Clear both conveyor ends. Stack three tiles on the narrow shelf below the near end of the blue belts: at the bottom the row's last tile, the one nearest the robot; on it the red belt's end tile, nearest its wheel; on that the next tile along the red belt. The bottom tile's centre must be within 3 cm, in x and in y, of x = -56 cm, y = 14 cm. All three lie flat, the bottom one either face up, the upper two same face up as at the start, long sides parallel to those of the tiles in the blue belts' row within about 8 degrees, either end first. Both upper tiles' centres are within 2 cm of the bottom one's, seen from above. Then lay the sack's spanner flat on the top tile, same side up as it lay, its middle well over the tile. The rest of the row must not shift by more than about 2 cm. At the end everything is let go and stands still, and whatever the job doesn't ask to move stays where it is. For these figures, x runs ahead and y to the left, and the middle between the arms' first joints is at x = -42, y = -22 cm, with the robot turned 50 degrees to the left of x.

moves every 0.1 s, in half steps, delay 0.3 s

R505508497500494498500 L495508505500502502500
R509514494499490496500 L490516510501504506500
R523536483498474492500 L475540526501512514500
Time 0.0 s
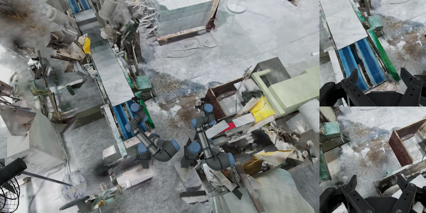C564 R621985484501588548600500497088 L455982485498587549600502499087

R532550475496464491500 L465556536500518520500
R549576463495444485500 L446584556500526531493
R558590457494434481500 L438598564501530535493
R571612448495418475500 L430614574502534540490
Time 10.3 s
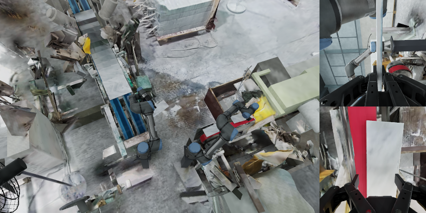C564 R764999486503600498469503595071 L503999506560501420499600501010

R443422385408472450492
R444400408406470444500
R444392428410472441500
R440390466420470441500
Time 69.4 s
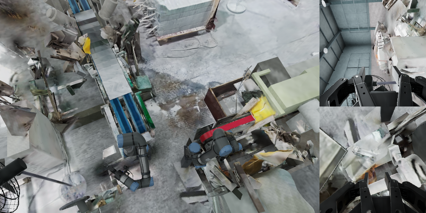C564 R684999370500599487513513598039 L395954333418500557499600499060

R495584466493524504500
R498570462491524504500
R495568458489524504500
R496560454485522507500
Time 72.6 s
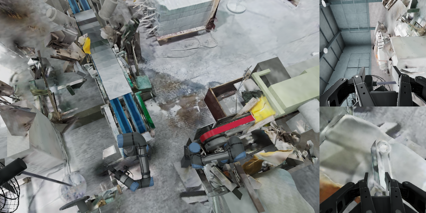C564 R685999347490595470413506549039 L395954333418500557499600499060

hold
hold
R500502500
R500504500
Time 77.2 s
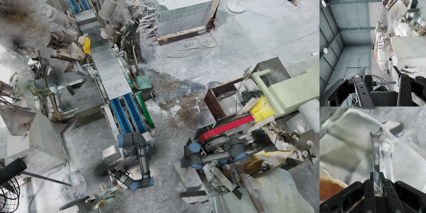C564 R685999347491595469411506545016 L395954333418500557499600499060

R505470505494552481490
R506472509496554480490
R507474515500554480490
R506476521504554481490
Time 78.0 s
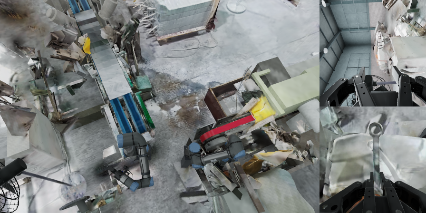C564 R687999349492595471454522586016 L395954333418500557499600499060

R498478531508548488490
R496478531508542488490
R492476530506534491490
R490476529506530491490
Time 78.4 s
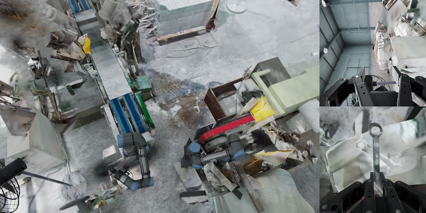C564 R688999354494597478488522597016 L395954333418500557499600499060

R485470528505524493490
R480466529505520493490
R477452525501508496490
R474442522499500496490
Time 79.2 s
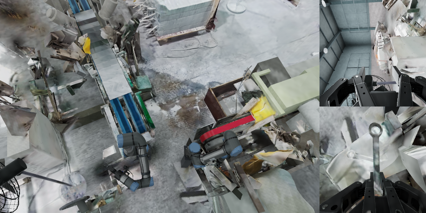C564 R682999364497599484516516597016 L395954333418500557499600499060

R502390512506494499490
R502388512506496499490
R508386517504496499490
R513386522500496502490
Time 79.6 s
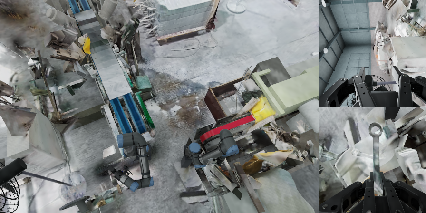C564 R682999365499599485512515598016 L395954333418500557499600499060

R512390520
R509394514
R503422505
R501446504
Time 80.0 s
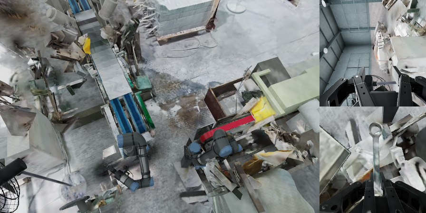C564 R683999368499599486509514599016 L395954333418500557499600499060

R500478502
R500492502
hold
hold
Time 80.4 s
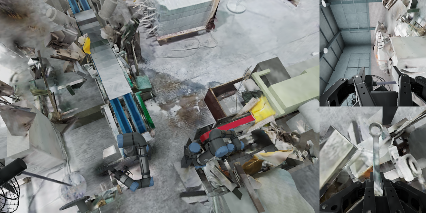C564 R684999370499599486509514599016 L395954333418500557499600499060

hold
R500488500
R500474500
R500448502500498500490
R501436504500496500490
R503448532501486506490
R502468557500480510490
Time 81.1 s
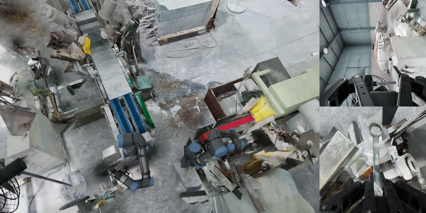C564 R684999370498599486509514599016 L395954333418500557499600499060

R504484607501474514490
R505486638501474512490
R498492676502476512490
R486494687502478512490
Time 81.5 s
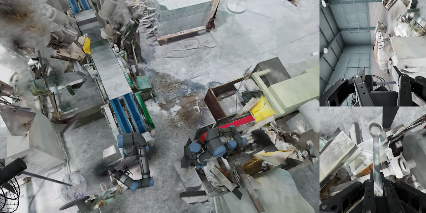C564 R684999377496599486500514599016 L395954333418500557499600499060

R465496693502482510490
R452496688500482510490
R432498682500484508490
R421498678500486508490
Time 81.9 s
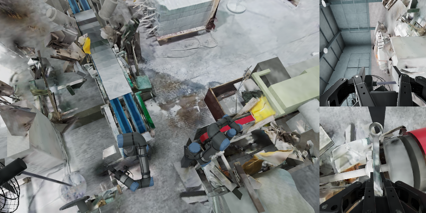C564 R683999408490599486484512598016 L395954333418500557499600499060

R401500668501488506490
R391500662501488506490
R374500647501488506490
R366500641501490506490
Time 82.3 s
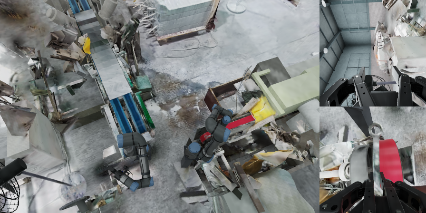C564 R670999441487598485474511596016 L395954333418500557499600499060

R350502624499490506490
R343502617499490506490
R331502599499490504490
R327502590501492504490
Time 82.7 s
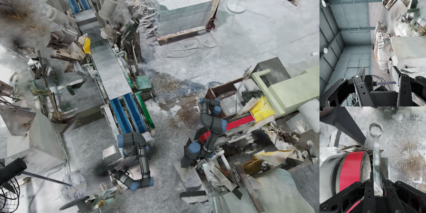C564 R647999468484598485467509594016 L395954333418500557499600499060

R321502572501492504490
R317502563501492506490
R311502544501492504490
R309504534501492504490
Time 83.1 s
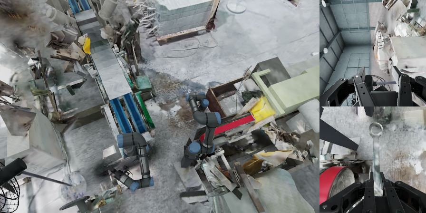C564 R613999487482597484461508592016 L395954333418500557499600499060

R305504517501492504490
R305504506501492504490
R305502488501494504490
R308502479499494504490
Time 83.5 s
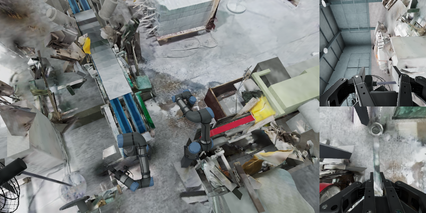C564 R583999494481597483456507590016 L395954333418500557499600499060

R310502460499494504490
R312504450501492504490
R316504433501494504490
R319504428501494504490
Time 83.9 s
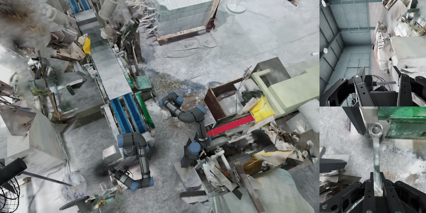C564 R547999492479596483452505588016 L395954333418500557499600499060

R328504412498494502490
R332504403500494502490
R343504388500494502490
R346504381501494504490
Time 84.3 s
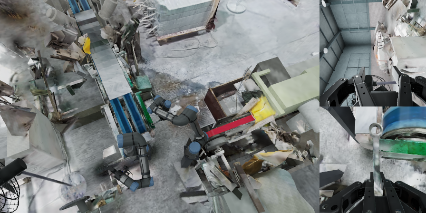C564 R514999480478596482449504586016 L395954333418500557499600499060

R357504375501494504490
R363504376
R387520393500496502490
R404536412
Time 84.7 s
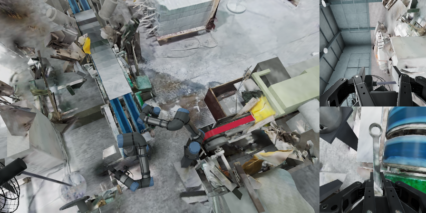C564 R482999456477595481445503583016 L395954333418500557499600499060

R435576442
R448600458
R471622480
R479620486
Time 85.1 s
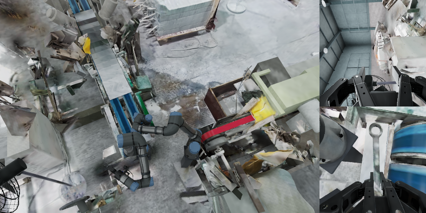C564 R465999441476595481443502582016 L395954333418500557499600499060

R491598496
R495574497
R500554498
R500550498
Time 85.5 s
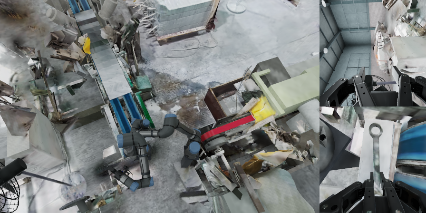C564 R459999436476595481443502582016 L395954333418500557499600499060

R502536500
R502524500
R502516500
R500514500
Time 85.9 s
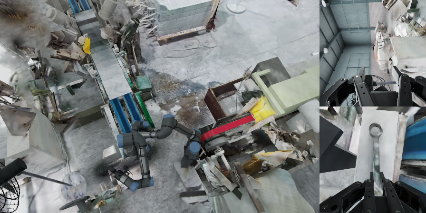C564 R459999436476595481443502582016 L395954333418500557499600499060

R500508500500498500514
R500502500500498500514
R500500500500498500514
R500500500500500500505
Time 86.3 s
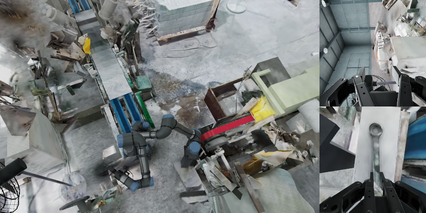C564 R459999436476595481443502582016 L395954333418500557499600499060

hold
hold
R500486500500500500505
R500472500500500500505
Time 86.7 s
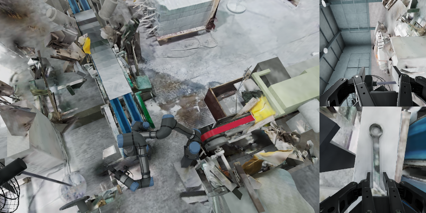C564 R459999436476595481443502582030 L395954333418500557499600499060

R502444502500500500513
R503426504500500502509
R519406510500500502516
R532400516500500502508
R548396523500500500514
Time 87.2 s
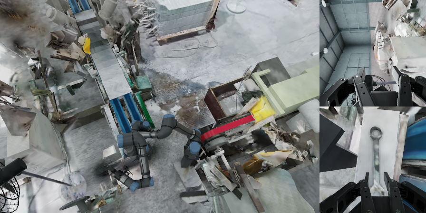C564 R460999436476595481443502582044 L395954333418500557499600499060

R552398526500500500506
R543422520500500500508
R530446514
R513476505
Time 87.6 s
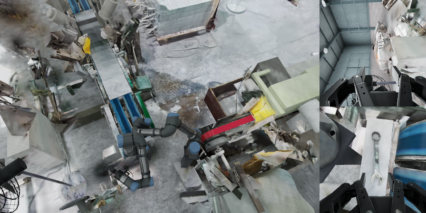C564 R467999440476595481443502582059 L395954333418500557499600499060

R507488503
hold
hold
hold
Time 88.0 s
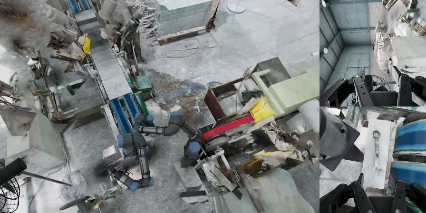C564 R470999441476595481443502582060 L395954333418500557499600499060

hold
hold
hold
hold
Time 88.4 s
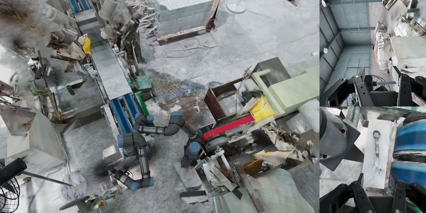C564 R470999441476595481443502582060 L395954333418500557499600499060

hold
hold
hold
hold
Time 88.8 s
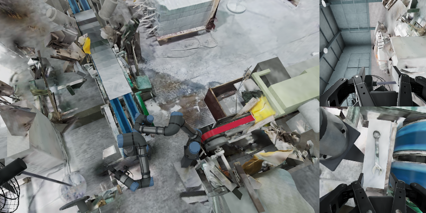C564 R470999441476595481443502582060 L395954333418500557499600499060

hold
hold
hold
hold
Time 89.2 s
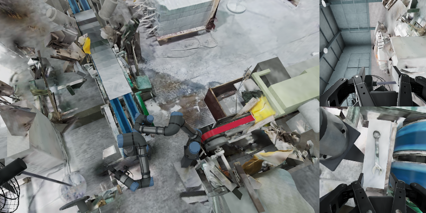C564 R470999441476595481443502582060 L395954333418500557499600499060

done
